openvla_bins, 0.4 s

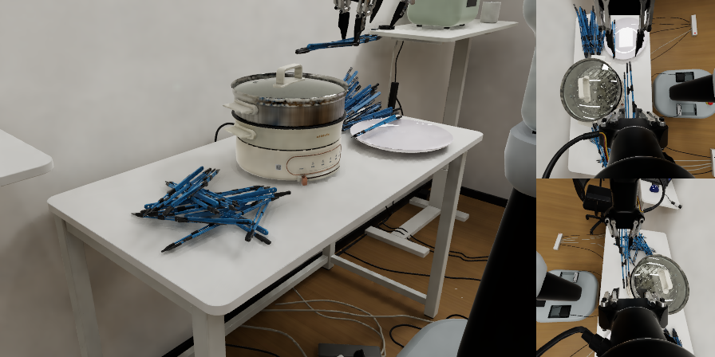R 253 -351 1068, -41 90 16, -72 -43 54, 50. L 167 -286 977, -1 79 61, 74 41 -52, 26. Camera 483, 0 -92 -40

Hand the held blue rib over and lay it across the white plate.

120 131 116 127 128 128 143 133 115 128 128 128 129 0
